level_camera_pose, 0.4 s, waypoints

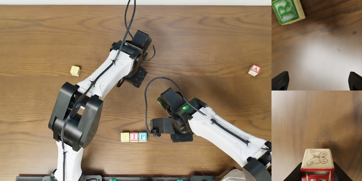R 149 865 147, 3 100 -2, -4 2 100, 30. L -27 848 347, -5 99 14, 88 11 -46, 69. Camera 920, 0 95 33, 100 0 0
R537716287503600498496502600030 L493712337495599514588511454069

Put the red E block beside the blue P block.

R525715285501600499499501600019 L492710349501597524597505475070
